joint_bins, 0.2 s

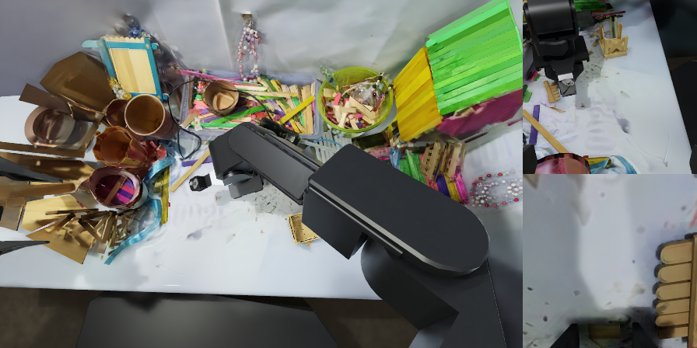R joints -69 9 98 -61 -47 54 65, 464 -39 13, 7 -16 -98, 91 42 0, 28. L joints 27 -71 -40 101 58 -58 -6, 320 229 219, 13 -93 -35, -99 -14 0, 86. Camera 314 -85 603, 27 3 -96, 15 -99 1

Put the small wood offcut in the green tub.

128 128 128 128 128 128 129 58 128 128 128 128 128 128 128 219
